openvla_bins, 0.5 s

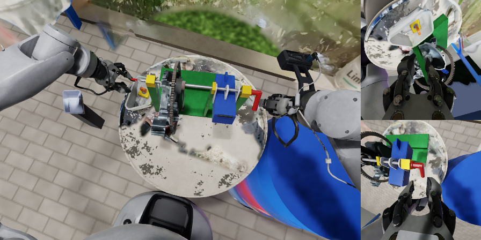R 236 -46 560, -20 -17 96, 97 7 22, 31. L -175 -127 708, 54 19 82, 52 -84 -15, 22. Camera 805, 0 -28 -96

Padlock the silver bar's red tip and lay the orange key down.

128 128 128 128 128 128 67 117 117 158 99 69 109 47
